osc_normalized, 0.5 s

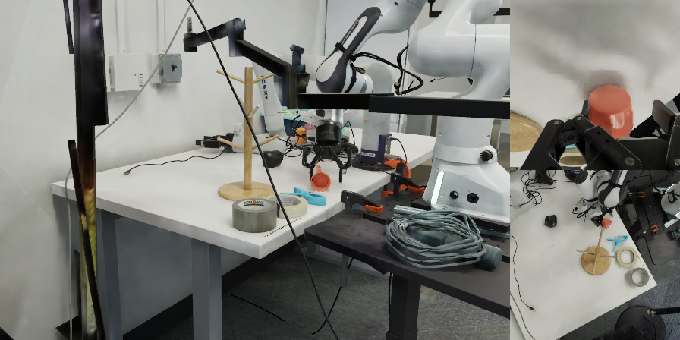R 383 -16 25, -28 37 -88, -84 -54 4, 78. Camera -438 1035 391, 71 -66 -25, -68 -73 1

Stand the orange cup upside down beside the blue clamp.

[0.009, -0.012, 0.000, 0.247, 0.165, -0.005, -0.77]
